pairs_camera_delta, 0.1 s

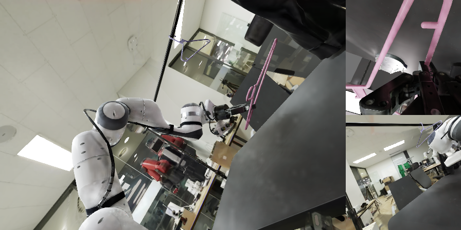R 351 -37 754, 76 -17 -62, 58 -22 78, 7. Camera 339, -86 -48 18

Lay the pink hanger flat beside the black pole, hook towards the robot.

position x=+38 y=-9 z=-6 rotation rx=+9.7 ry=-3.1 rz=-0.8 grip=-7
